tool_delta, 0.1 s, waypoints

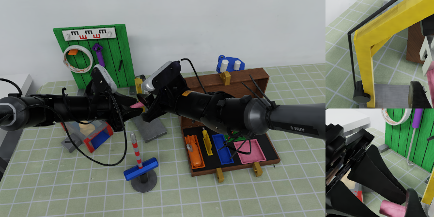R -63 418 422, -72 35 60, 64 -1 77, 34. L -96 451 407, 78 48 41, 46 0 -89, 31. Camera 588, -4 75 66, 100 5 0

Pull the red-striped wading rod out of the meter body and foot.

R500503499499501501503 L500500500500499499501
